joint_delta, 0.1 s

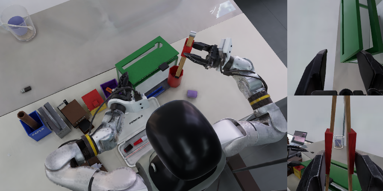R joints 16 -58 -25 -13 69 -3 46, 274 -214 247, 73 67 13, 68 -74 0, 34. L joints -65 53 -80 -37 -2 43 15, 314 -24 162, 73 -66 -19, -31 -8 -95, 37. Camera -51 124 968, 34 -19 -92, -49 -87 0

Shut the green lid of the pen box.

R500500500500500500500497 L511532500492502476508499
